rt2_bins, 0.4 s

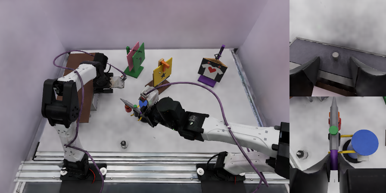R 203 33 175, 54 72 -43, 80 -60 1, 13. L 433 282 53, 29 1 -96, -96 -4 -29, 58. Camera -133 7 827, 54 2 -84, 1 -100 -3

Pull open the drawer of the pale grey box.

0 128 128 128 128 128 128 255 128 128 128 128 128 128 97
